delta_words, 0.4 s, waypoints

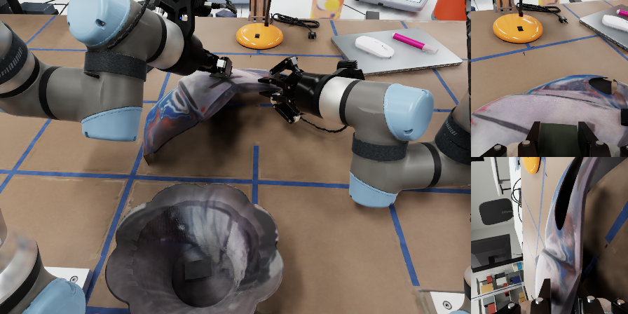R 60 394 572, -61 34 71, 13 93 -34, 22. L -36 366 594, 46 63 62, 85 -13 -51, 38. Camera 481, -1 73 68, 100 1 0

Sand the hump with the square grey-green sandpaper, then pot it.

R close 22 L left 9 down 2 away 13 tipnear 1 tipright 1 close 37
